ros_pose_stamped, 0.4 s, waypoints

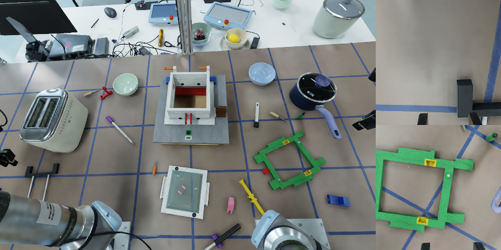R 380 -490 333, 0 0 -100, 51 -86 0, 38. L 357 777 85, -25 -1 -97, 7 -100 0, 37. Camera 182 -28 795, 41 4 -91, -2 -100 -6
right_pose: {position: {x: 0.3800, y: -0.4902, z: 0.3333}, orientation: {x: 0.964, y: 0.267, z: 0.000, w: 0.002}}
right_gripper: {position: 0.0383}
left_pose: {position: {x: 0.3567, y: 0.7771, z: 0.0854}, orientation: {x: 0.992, y: 0.033, z: -0.125, w: 0.003}}
left_gripper: {position: 0.0365}

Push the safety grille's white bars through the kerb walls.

right_pose: {position: {x: 0.3800, y: -0.4904, z: 0.3334}, orientation: {x: 0.964, y: 0.267, z: 0.000, w: 0.002}}
right_gripper: {position: 0.0378}
left_pose: {position: {x: 0.3487, y: 0.7541, z: 0.0206}, orientation: {x: 0.992, y: 0.033, z: -0.125, w: 0.002}}
left_gripper: {position: 0.0361}
